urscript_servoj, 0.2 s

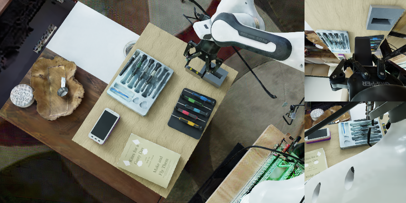R joints -83 55 56 -103 -16 114 -124, 500 -230 385, -6 58 -81, -99 -16 -4, 67. Camera 331 192 1643, 16 -17 -97, -74 -68 0
servoj([-1.4528, 0.9575, 0.9724, -1.7942, -0.2851, 1.9894, -2.1707])
rq_move(60)

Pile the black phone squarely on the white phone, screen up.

servoj([-1.4417, 0.8069, 0.9835, -1.9940, -0.3385, 2.1573, -2.0526])
rq_move(178)
